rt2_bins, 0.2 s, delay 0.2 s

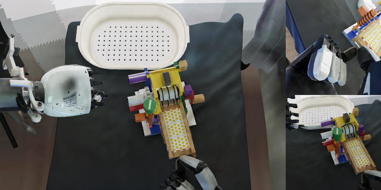R 289 -46 91, 96 28 -4, 19 -54 82, 1, tips 17 87 76, 17 62 79, 20 76 14, 36 76 4, 53 77 -6. L 395 202 188, -12 -7 -99, 27 -96 3, 51, tips 42 -108 63, 39 -32 67, 22 -65 6, 36 -66 -10, 51 -64 -22. Camera 148 15 843, 36 5 -93, 8 -100 -2

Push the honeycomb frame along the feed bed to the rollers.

0 133 130 128 128 128 128 255 128 128 128 128 128 128 128 128 128 128 128 128 128 128 128 128 128 128 128 128 128 126 128 128 128 128 128 128 128 128 128 128 128 128 128 128 128
